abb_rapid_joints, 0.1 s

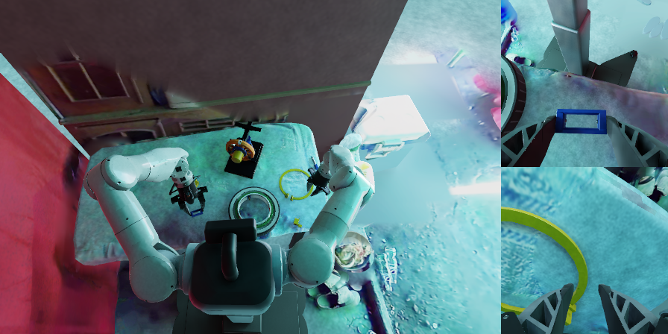R joints 4 -51 -66 -52 -137 40 -50, 419 -345 44, -15 31 -94, -90 -43 0, 29. L joints -30 -64 67 -95 -27 -43 -47, 313 164 147, -43 -14 -89, -30 95 -1, 47. Camera -169 -33 1320, 50 -3 -86, -5 -100 0
T_ROB_R: MoveAbsJ [3.6,-51.3,-66.2,-51.8,-136.7,39.8,-50.0], vmax, fine, tool0;
T_ROB_R: g_MoveTo 28.7;
T_ROB_L: MoveAbsJ [-30.5,-63.5,66.8,-95.0,-26.6,-43.2,-46.7], vmax, fine, tool0;
T_ROB_L: g_MoveTo 47.3;

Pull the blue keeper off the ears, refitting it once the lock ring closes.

T_ROB_R: MoveAbsJ [6.8,-50.0,-66.8,-53.8,-136.9,39.5,-51.2], vmax, fine, tool0;
T_ROB_R: g_MoveTo 45.3;
T_ROB_L: g_MoveTo 33.7;
